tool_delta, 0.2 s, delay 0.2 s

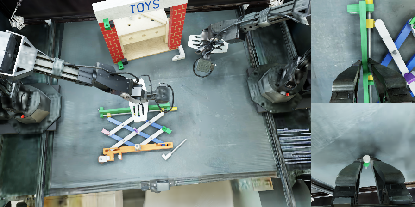R 198 801 517, 6 95 30, -98 -1 21, 12. L -54 790 250, 20 98 3, 10 1 -100, 9. Camera 818, -1 95 32, 100 1 0

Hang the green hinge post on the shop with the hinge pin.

R500500500500500500490 L501545499499500502491
